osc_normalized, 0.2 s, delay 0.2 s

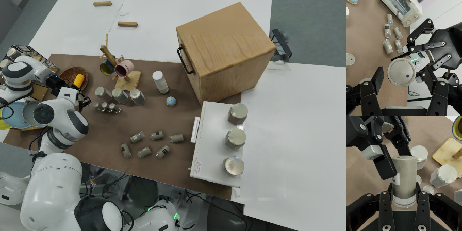R 477 100 235, 43 38 -82, 68 -74 1, 40. L 497 126 262, -35 -86 -38, -67 -6 74, 68. Camera 246 -572 936, 31 23 -92, 20 -96 -17

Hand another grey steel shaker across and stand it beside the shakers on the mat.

[0.000, 0.000, 0.000, 0.000, 0.000, 0.000, 1.00, 0.000, -0.003, 0.001, 0.000, 0.000, 0.000, -0.54]
